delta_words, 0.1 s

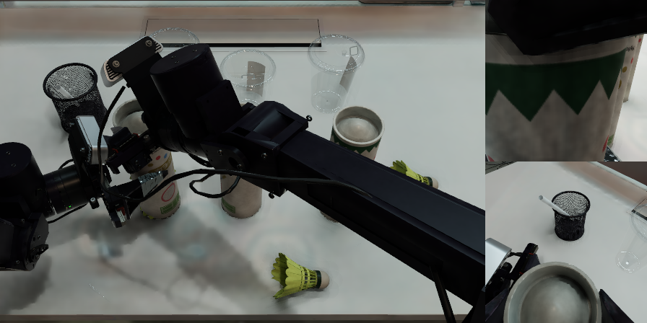R -139 494 435, -62 52 59, 69 1 72, 65. L -138 584 436, 88 4 46, 46 1 -89, 65. Camera 702, -1 81 59, 100 1 0

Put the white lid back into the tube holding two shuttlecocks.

R left 1 up 3 tipaway 0 open 15 L close 41
